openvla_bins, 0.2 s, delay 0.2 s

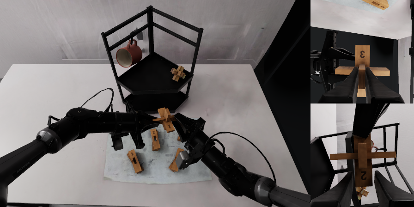R 72 55 563, -64 -63 44, 8 -62 -78, 30. L -2 60 553, 87 5 49, -29 -76 59, 8. Camera 715, -1 -57 -82

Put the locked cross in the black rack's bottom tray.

135 132 127 126 127 128 114 126 128 128 131 127 129 0
